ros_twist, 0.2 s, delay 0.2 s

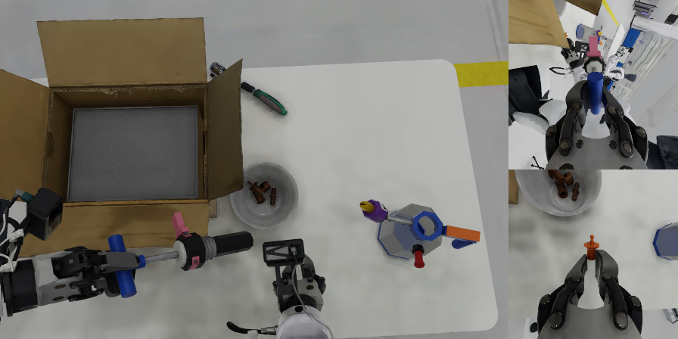R 338 -69 71, 65 -9 -75, 4 -99 14, 11. L 340 175 361, 16 -88 -45, 34 -38 86, 19. Camera 302 16 970, 24 -2 -97, -6 -100 0

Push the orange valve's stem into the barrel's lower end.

right_twist: {linear: {x: 0.032, y: 0.020, z: 0.134}, angular: {x: -0.57, y: -0.86, z: 0.67}}
right_gripper: {position: 0.000}
left_twist: {linear: {x: 0.000, y: 0.000, z: 0.000}, angular: {x: 0.00, y: 0.00, z: 0.00}}
left_gripper: {position: 0.000}
